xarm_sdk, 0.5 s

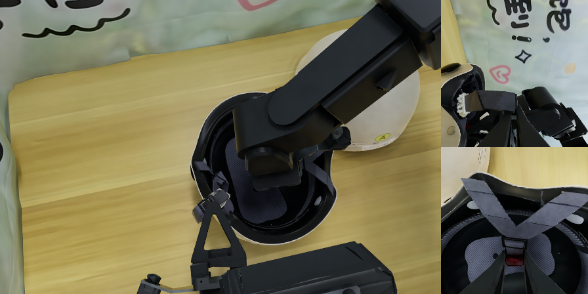R 257 -86 125, -8 -31 -95, -99 12 5, 21. L 197 38 219, 99 -9 6, -6 0 100, 5. Camera 120 45 726, 30 -6 -95, -21 -98 0
right.set_servo_cartesian([257.5, -86.3, 124.8, 177.0, -18.3, -96.0])
right.set_gripper_position(176)
left.set_servo_cartesian([196.9, 38.1, 218.9, 86.4, -0.1, 84.6])
left.set_gripper_position(40)

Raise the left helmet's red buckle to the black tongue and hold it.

right.set_servo_cartesian([256.3, -74.8, 171.5, 175.7, 1.7, -86.9])
right.set_gripper_position(81)
left.set_servo_cartesian([196.9, 38.1, 218.9, 86.3, -0.2, 84.6])
left.set_gripper_position(0)
